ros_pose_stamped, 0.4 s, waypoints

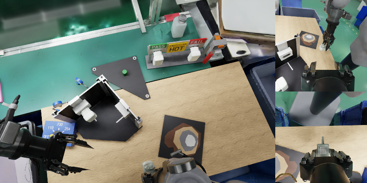R 278 54 82, -7 21 -98, -46 86 22, 39. L 294 245 228, -5 -73 -69, -95 -17 25, 57. Camera 363 114 768, 28 7 -96, 23 -97 0
right_pose: {position: {x: 0.2783, y: 0.0539, z: 0.0817}, orientation: {x: 0.241, y: -0.964, z: -0.110, w: 0.009}}
right_gripper: {position: 0.0392}
left_pose: {position: {x: 0.2938, y: 0.2453, z: 0.2280}, orientation: {x: 0.734, y: -0.551, z: 0.216, w: 0.333}}
left_gripper: {position: 0.0574}

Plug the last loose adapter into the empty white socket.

right_pose: {position: {x: 0.2793, y: 0.0740, z: 0.0975}, orientation: {x: 0.330, y: -0.919, z: -0.209, w: -0.055}}
right_gripper: {position: 0.0000}
left_pose: {position: {x: 0.3042, y: 0.2053, z: 0.2109}, orientation: {x: 0.715, y: -0.526, z: 0.239, w: 0.392}}
left_gripper: {position: 0.0579}
